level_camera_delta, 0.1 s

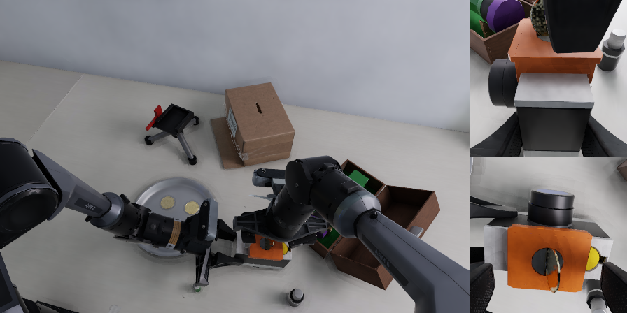R 66 574 234, -18 98 -1, 98 18 5, 82. L 4 639 240, 87 49 -4, -5 0 -100, 42. Camera 688, 0 80 60, 100 0 0

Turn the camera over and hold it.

R499500500501499500501 L500500500500500500458
